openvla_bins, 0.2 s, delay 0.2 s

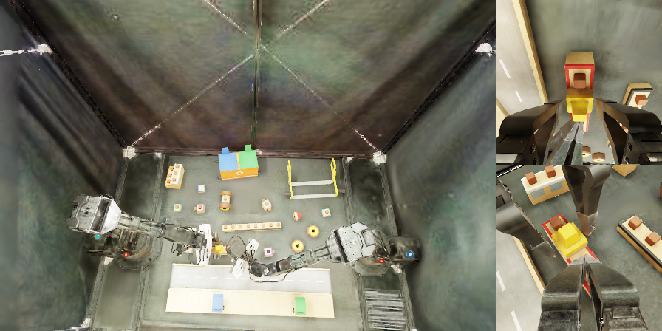R -79 334 1155, -70 -13 70, 53 -75 39, 0. L -118 333 1163, 36 41 84, -1 -90 44, 41. Camera 1240, 0 -44 -90

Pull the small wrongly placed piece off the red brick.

129 130 130 127 129 127 0 128 128 128 128 127 128 0
